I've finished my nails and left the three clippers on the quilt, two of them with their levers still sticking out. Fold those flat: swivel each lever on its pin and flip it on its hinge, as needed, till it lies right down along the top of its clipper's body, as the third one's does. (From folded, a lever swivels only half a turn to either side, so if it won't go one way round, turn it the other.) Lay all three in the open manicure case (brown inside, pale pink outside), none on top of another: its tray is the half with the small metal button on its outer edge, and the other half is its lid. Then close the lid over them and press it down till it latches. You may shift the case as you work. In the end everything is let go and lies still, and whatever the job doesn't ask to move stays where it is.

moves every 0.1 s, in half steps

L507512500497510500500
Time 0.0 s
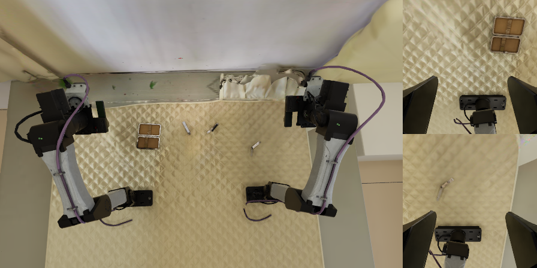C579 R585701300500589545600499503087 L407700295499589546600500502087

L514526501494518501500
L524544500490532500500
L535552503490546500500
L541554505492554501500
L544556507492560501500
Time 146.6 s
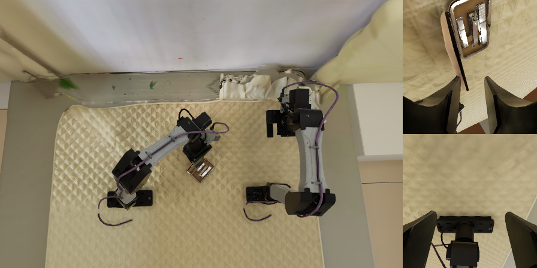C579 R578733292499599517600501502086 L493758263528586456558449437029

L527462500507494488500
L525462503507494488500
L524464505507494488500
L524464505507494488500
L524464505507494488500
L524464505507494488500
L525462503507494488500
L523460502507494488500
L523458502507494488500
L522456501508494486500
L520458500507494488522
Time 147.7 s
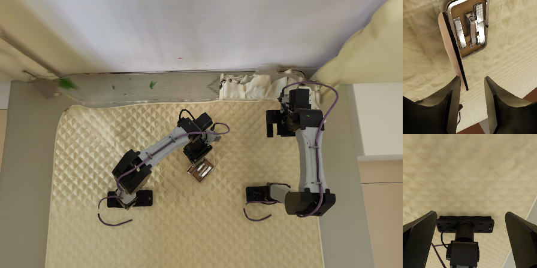C579 R578733292499599517600501502086 L494758262528586456558449437033

L520460500507494488522
L519474501507494488535
L518486503507494488522
L523498499507494488526
L528506496505494486514
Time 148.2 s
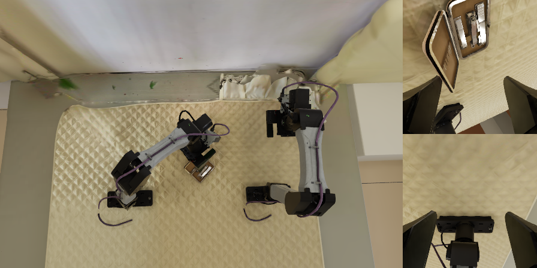C579 R578733292499599517600501502086 L493759262527586458559450436081

L543504482503494485508
L557496472502494484500
L572484469503494482500
L577480469503492482500
L576480471503490482500
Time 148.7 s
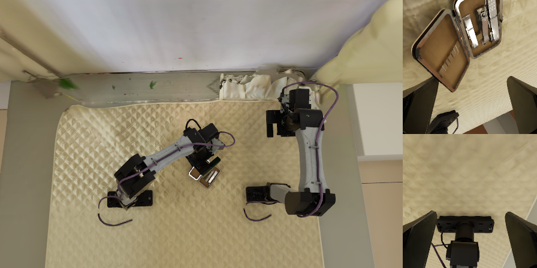C579 R578733292499599517600501502086 L498763254526587458557451434086

L574482473502488484500
L569490476500488483500
L567496480500488483500
L562506486500488483500
L559508491500490483500
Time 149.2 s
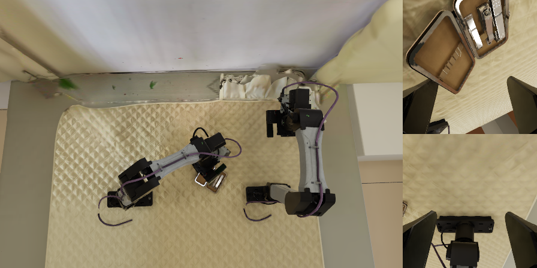C579 R578733292499599517600501502086 L504766248525587458558451435086

L553500499500490483500
L549496504500492483500
L545494506501492481500
L544496505501492481500
L540494502502492484500
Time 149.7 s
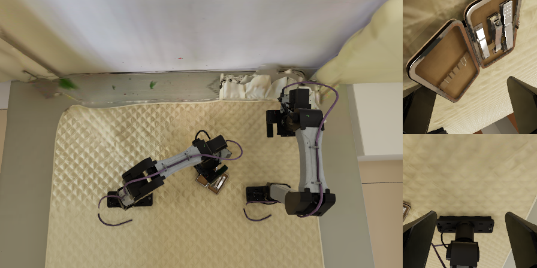C579 R578733292499599517600501502086 L505770247526587458559451435086

L541494505502494484500
L541494505502494484500
L538494505502494484500
L538492505502494484500
L536492504502494484500
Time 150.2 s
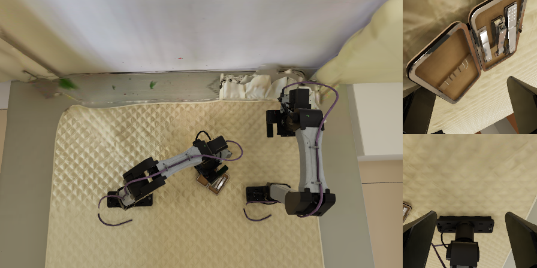C579 R578733292499599517600501502086 L506771247526587458559451436086

L535492506502494484500
L535492506502496484500
L535492506502496484500
L535492506502496484500
L535492506502496484500
L535492506502496484500
L535490506502494484500
L536486509502492484500
L537482510502488484500
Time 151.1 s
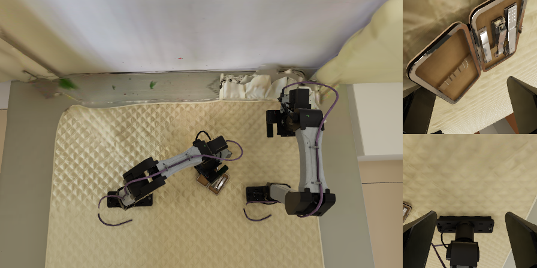C579 R578733292499599517600501502086 L506771246527587458560451437086

L538478513502484484500
L537474514503482482500
L535468516503480482500
L534464518504478481492
L533460519506476482492
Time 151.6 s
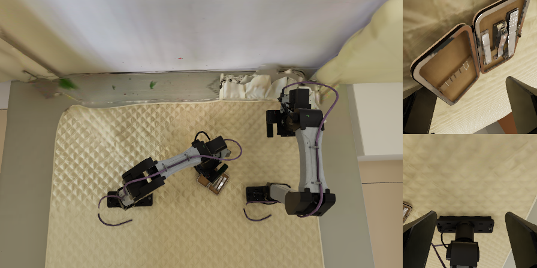C579 R578733292499599517600501502086 L507772246529587460565451441080

L533456522506476482487
L534450525506476482492
L533444526507476480486
L533440529508478479491
L535436530509480477484
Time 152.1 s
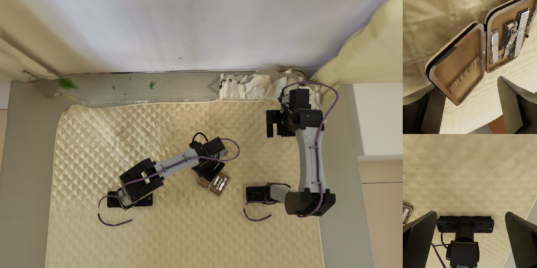C579 R578733292499599517600501502086 L506772246530587461570452447060

L536434532511480478489
L536436532511482478470
L535438530511482478476
L535442530511486478485
L533444529509486477500
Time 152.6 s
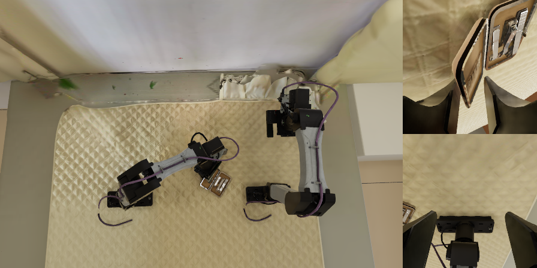C579 R578733292499599517600501502086 L506771246532587462572452450028

L533444529511488478500
L533444529511488478500
L533444529511490478500
L532444531511490478500
L532444531511490478500
L532444531511490478500
L532444531511490478500
L532444531511490478500
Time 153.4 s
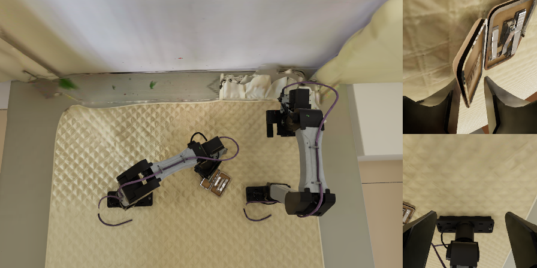C579 R578733292499599517600501502086 L507769247533587463572451450028

L530448527510490480500
L527460520507494483500
L519476511505496489500
L514488508502498494500
L512488507502498494500
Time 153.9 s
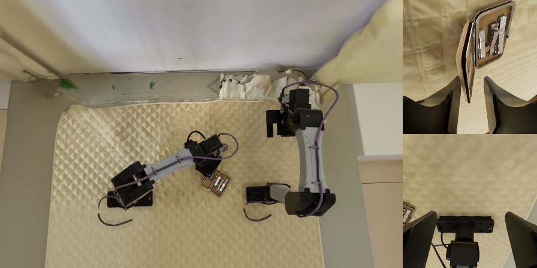C579 R578733292499599517600501502086 L509765249539586467571449451028

L512488507502498494500
L512488507502498494500
L512488507502500494500
L511488505502500494500
L511488505502500494500
L511488505502500494500
L511488505
L511490505
L511490505
L511490505
L509490504
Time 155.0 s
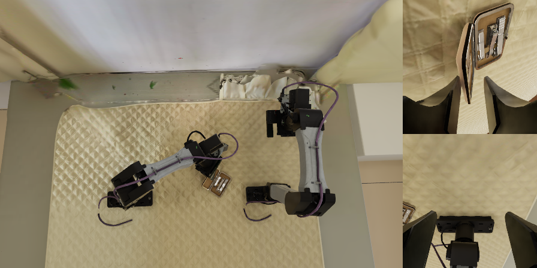C579 R578733292499599517600501502086 L509765249540586467571449451028

L509490504
L509490504501500496471
L509490504501500496471
L509490504501500496486
L509490501501500496490
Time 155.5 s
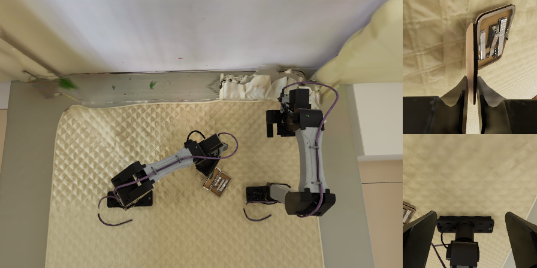C579 R578733292499599517600501502086 L509765250540586468571449452010

L509490501501500496490
L509490501501500496490
L509490501
L509490501
L509490501
L509490501
L509490501
L509490501
L507492500
L504494501
hold
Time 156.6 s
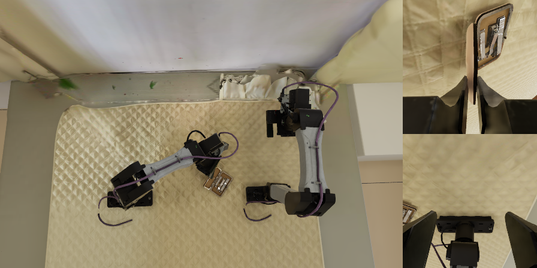C579 R578733292499599517600501502086 L510764250541585468570448452010

hold
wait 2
L499498502505506506490
L496496505509510511490
L489498509516518522490
L472512507522524534490
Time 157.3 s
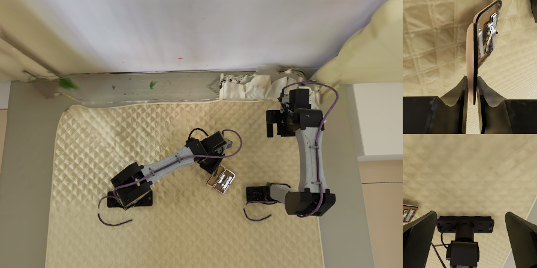C579 R578733292499599517600501502086 L514758253543586472568449447010

L456528503526530546490
L444544502527532554490
L436554503530532561490
L426554506531532562490
L422552505534532565490
